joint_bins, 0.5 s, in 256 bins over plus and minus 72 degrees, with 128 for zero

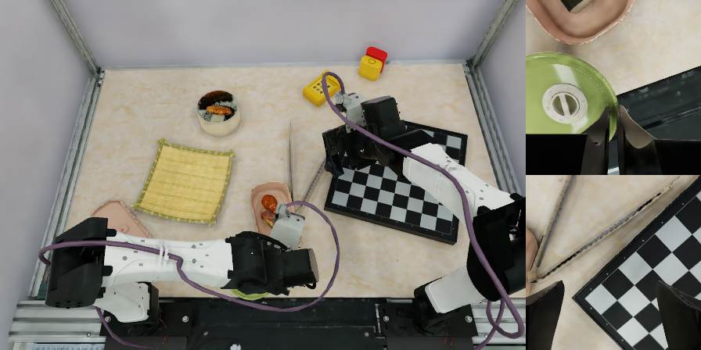R joints 21 86 60 -23 -9 -2, 344 -145 126, 54 39 -75, 47 -88 -11, 86. L joints -84 85 58 -47 -23 -60, 72 18 91, 41 -21 -89, -36 -93 5, 7. Camera -160 15 960, 48 3 -88, 1 -100 -4

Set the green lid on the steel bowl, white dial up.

128 128 128 128 128 128 255 164 125 130 140 132 167 0
